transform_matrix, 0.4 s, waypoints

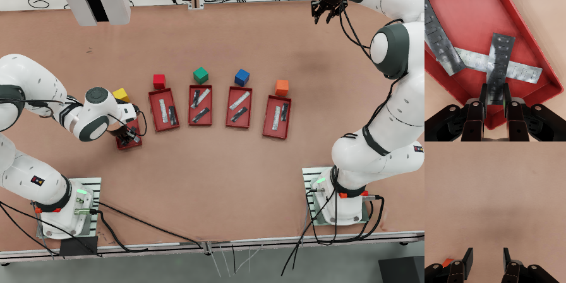R 621 -515 249, 0 0 -100, -1 -100 0, 44. L 241 319 16, -1 0 -100, -42 -91 0, 21. Camera -308 -25 1214, 40 -2 -92, -5 -100 0
right matrix: 1.000 -0.014 0.002 0.621 -0.014 -1.000 0.000 -0.515 0.002 0.000 -1.000 0.249; gripper: 0.044
left matrix: 0.909 -0.417 -0.008 0.241 -0.417 -0.909 0.001 0.319 -0.008 0.003 -1.000 0.016; gripper: 0.021

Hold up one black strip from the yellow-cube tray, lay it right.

right matrix: 1.000 -0.013 0.002 0.621 -0.013 -1.000 -0.001 -0.515 0.002 0.001 -1.000 0.249; gripper: 0.045
left matrix: 0.975 -0.224 0.005 0.273 -0.223 -0.971 -0.081 0.317 0.024 0.078 -0.997 0.089; gripper: 0.000
